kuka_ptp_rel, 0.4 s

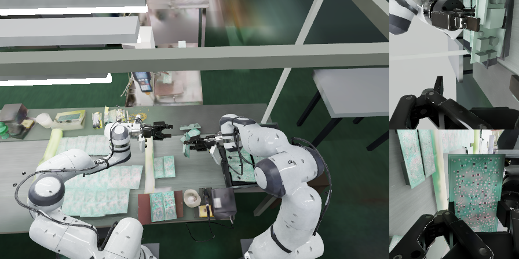R joints 6 21 11 -124 93 122 -56, 535 48 188, 8 94 -34, 0 34 94, 57. L joints 69 65 -74 -117 -26 135 23, 599 129 237, 6 -98 -18, 1 18 -98, 88. Camera -88 40 1250, 57 -3 -82, -4 -100 0

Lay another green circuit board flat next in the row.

R: PTP_REL {A1 7.10, A2 -1.35, A3 -0.30, A4 0.87, A5 -12.11, A6 14.98, A7 11.59}
R: GRIP(16.5)
L: PTP_REL {A1 0.62, A2 -6.98, A3 -0.06, A4 0.18, A5 2.67, A6 -1.69, A7 -4.04}
